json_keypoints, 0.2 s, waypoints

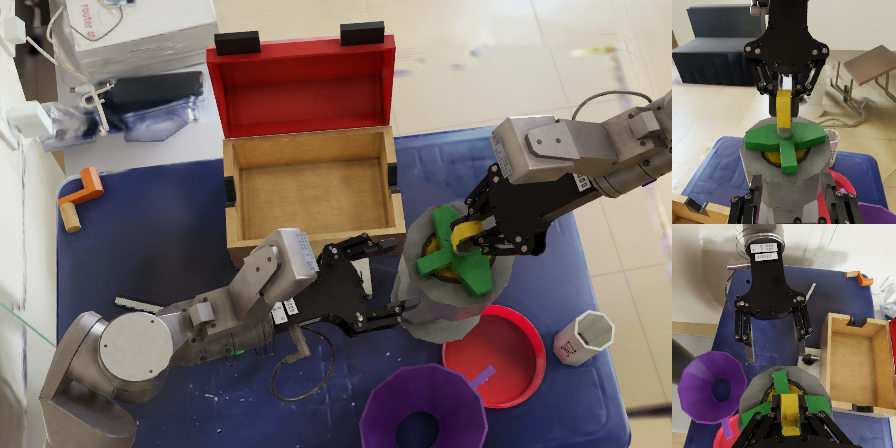R 391 -147 295, -7 70 -71, 99 11 1, 14. L 371 -76 258, 21 -94 -26, -98 -21 0, 55. Camera 153 12 988, 36 -5 -93, -14 -99 0
{"right": {"points": [399.8, -231.2, 379.7, 374.3, -148.4, 294.9, 408.0, -144.8, 295.1]}, "left": {"points": [346.1, 37.0, 289.1, 334.0, -84.2, 257.5, 407.7, -68.0, 257.7]}}

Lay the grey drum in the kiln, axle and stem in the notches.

{"right": {"points": [399.6, -230.4, 380.2, 380.8, -147.0, 295.3, 400.7, -144.8, 295.4]}, "left": {"points": [353.6, 38.7, 252.5, 336.6, -83.3, 220.9, 418.8, -65.6, 220.3]}}
